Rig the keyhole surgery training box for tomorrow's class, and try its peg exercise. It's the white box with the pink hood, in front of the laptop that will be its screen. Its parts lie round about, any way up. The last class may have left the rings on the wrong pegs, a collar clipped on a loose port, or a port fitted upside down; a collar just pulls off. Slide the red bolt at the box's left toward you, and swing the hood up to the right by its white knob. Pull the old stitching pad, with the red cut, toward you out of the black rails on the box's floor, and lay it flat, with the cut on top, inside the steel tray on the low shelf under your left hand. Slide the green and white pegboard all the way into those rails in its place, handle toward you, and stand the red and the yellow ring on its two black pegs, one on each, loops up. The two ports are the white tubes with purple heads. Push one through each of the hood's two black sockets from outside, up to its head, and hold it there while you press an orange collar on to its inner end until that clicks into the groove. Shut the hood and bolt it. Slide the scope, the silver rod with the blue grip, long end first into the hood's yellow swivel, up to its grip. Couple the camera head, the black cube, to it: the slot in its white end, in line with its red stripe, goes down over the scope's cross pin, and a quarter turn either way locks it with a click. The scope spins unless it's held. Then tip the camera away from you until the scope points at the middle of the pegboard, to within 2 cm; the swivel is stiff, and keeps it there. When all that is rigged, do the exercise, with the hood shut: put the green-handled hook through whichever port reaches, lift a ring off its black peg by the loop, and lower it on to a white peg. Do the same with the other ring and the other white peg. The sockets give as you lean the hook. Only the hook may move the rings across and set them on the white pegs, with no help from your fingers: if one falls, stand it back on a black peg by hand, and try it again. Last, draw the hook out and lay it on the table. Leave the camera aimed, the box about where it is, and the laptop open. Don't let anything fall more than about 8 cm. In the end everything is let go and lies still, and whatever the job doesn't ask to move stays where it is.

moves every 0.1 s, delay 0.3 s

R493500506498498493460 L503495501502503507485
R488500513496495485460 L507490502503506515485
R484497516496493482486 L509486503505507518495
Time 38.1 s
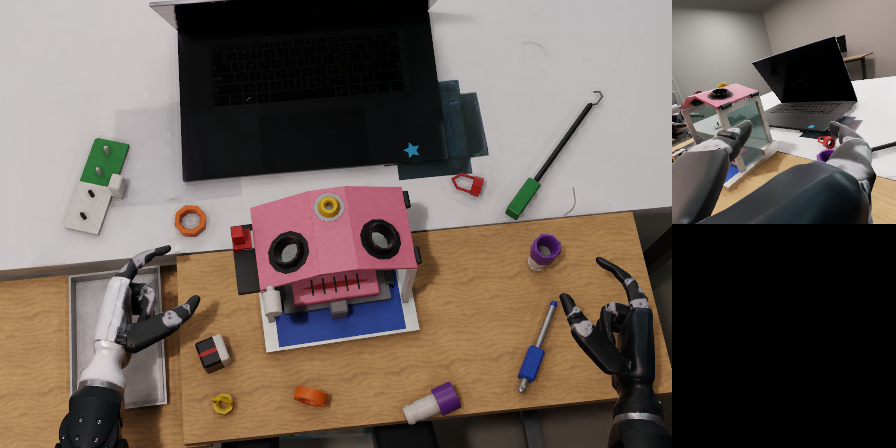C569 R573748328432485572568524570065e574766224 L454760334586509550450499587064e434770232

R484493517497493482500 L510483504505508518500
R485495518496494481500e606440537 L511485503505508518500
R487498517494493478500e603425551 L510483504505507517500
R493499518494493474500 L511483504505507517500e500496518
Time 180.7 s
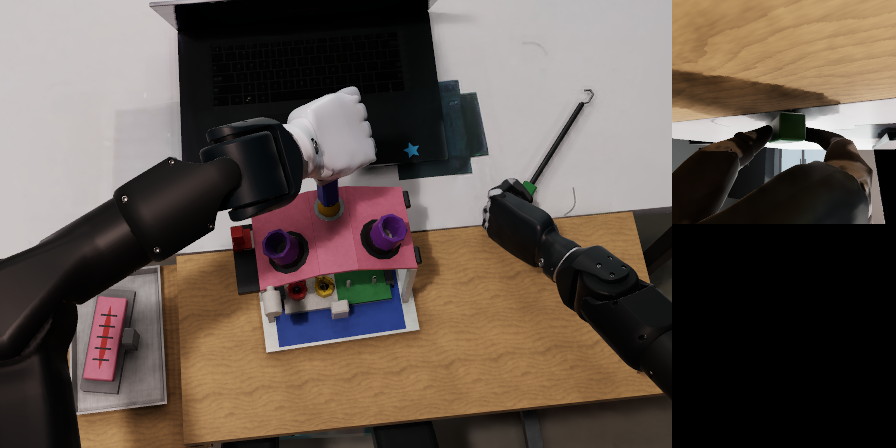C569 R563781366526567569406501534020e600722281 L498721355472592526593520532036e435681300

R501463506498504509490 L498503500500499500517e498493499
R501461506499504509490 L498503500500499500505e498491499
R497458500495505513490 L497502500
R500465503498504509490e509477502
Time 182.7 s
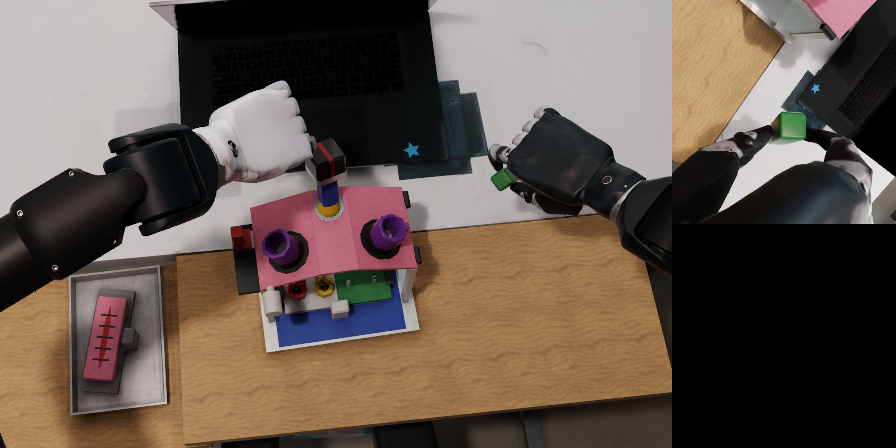C569 R549730354471593524435463567020e614695279 L481710350478594526592512536052e416671292

R500466500497505509490 L467512490501497497500
R499465500496506511490 L467512489501498496500
R499465501497506510490 L468512490500498496500
R499466499497506510490 L467513490500498497500
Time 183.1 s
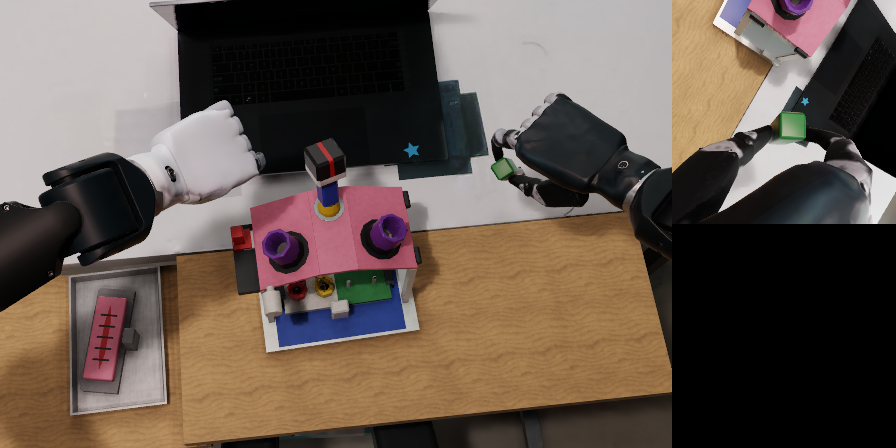C569 R547720352459590517444461573020e615691278 L469713346482594528592506539052e404675285

R498465498496506511490 L466513489500498497500
R499467499496505509490 L468512489
R498464498495505511490 L481509494
R496458496493506514490 L494504497
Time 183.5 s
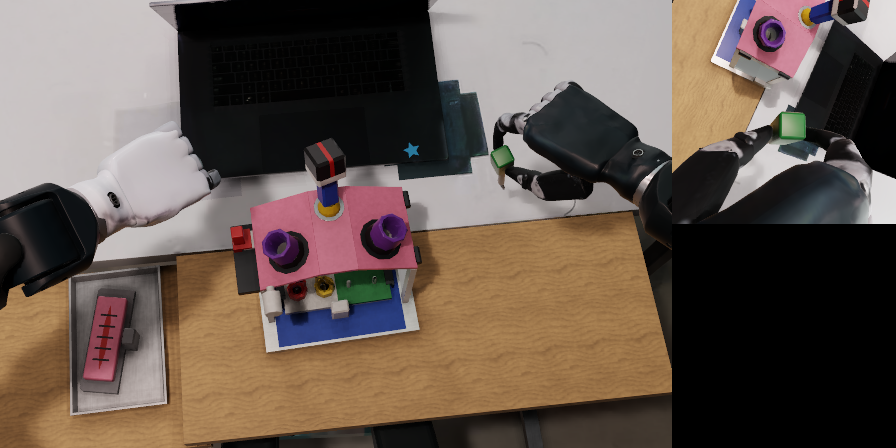C569 R545710350447584511454460580020e616689278 L457717343487595529591500541052e394678278

R499468499497505509490 L500502499e500494499
R499468498497505508490 L501502499e501493499
R497465496494506512490
R498469497498504509490
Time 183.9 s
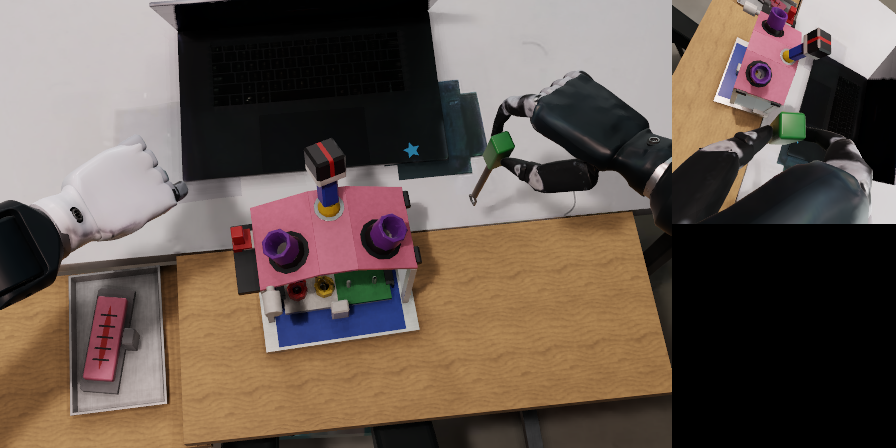C569 R542700348435575506465463586019e616687277 L451719341487595528590499543052e389679273

R499473498498504507490
R499475498497504507490
R499474498498504507490
R500477498498504506490
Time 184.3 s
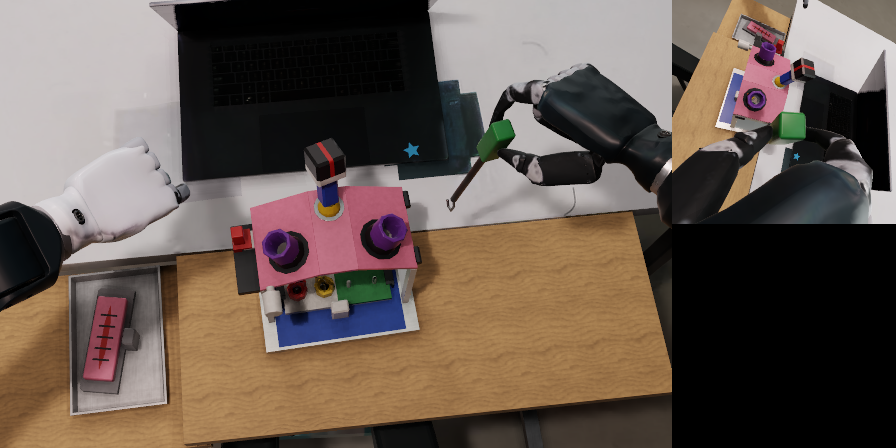C569 R540691346426567503473466590019e616685277 L451720341487595528591500542052e389678273

R501480499499503505490
R502483500501503503490
R501486500500503503490 Le501493499
R499487499499503504490 Le501492499
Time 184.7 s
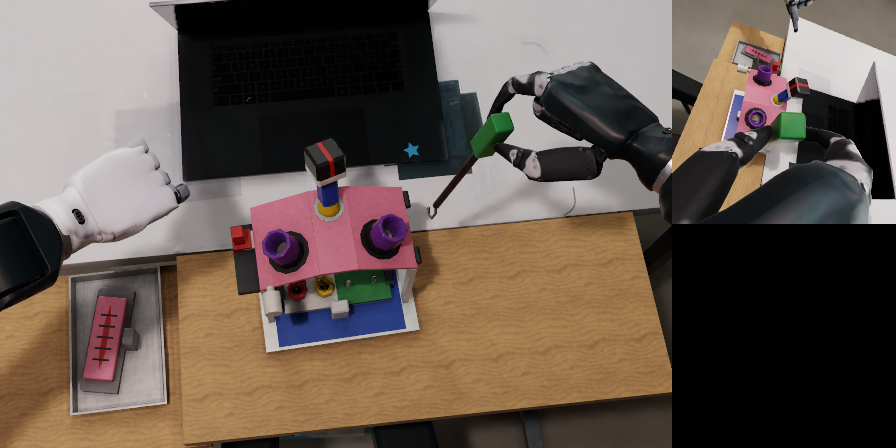C569 R538686345420561501479470593019e616684277 L451720341487595528591500542052e389677273

R498487499499503504490
R498487498499503505490
R498488498499503504490e502490497
R501491499500502502490e502490497
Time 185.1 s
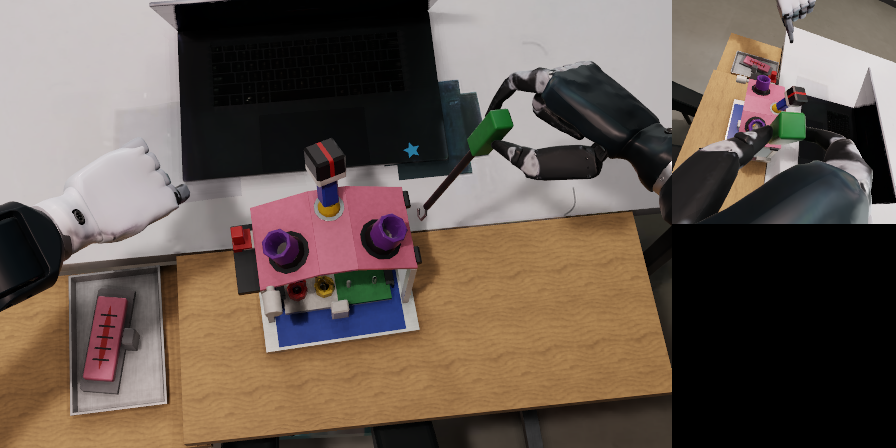C569 R537683344418557501482472594019e616683277 L451720341487595528591500542052e389676272

R503492501
R504491502
R504492501
R504493501
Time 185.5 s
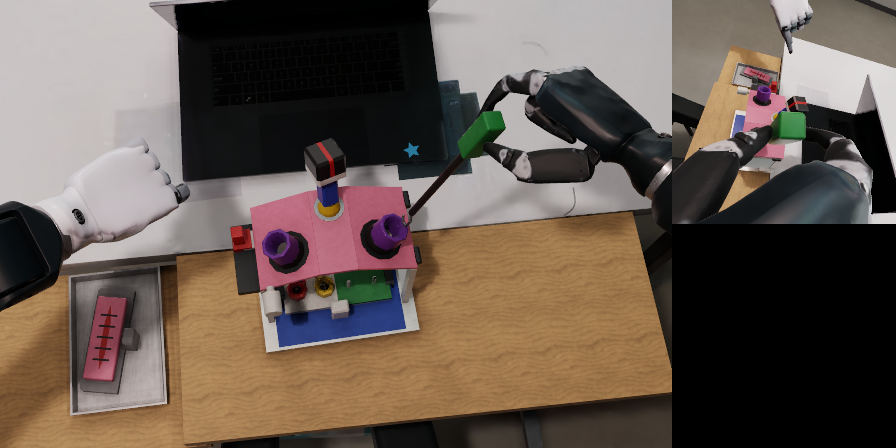C569 R535682343416554501484473595019e616682277 L451720341487595528591500542052e389676272

R504493501
R503494501
R501496501
R501498501
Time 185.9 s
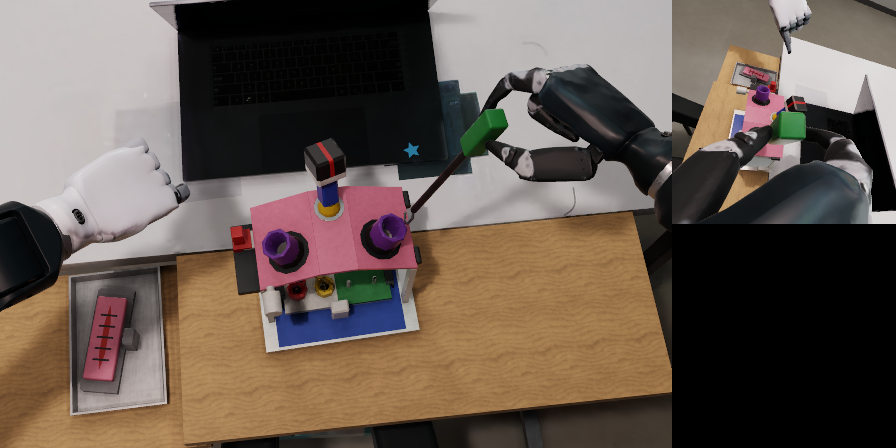C569 R535681343416554502484473595019e616682277 L451720341487595528591500542052e389676272

hold
hold
hold
R501501501497499504490
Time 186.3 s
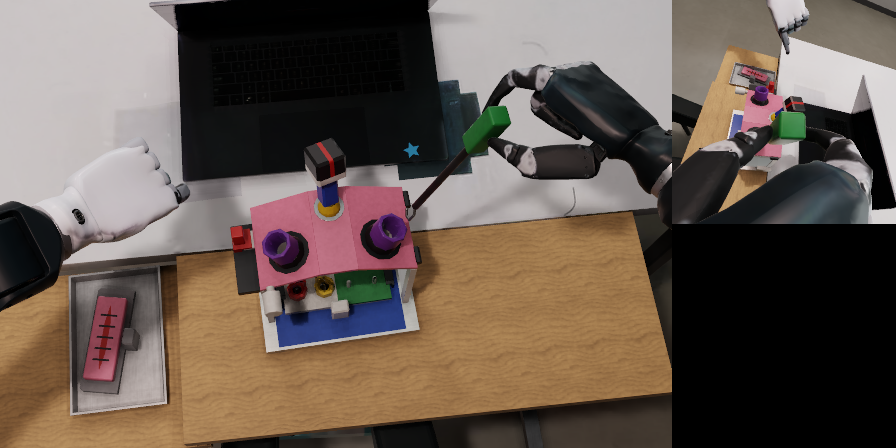C569 R536680343416554502485472595019e617681277 L451720341487595528591500542052e389676272

R501502501494499508490
R499507501496499505490
R497513500
R493517498
R492521498e500503500
R490527497e499505501
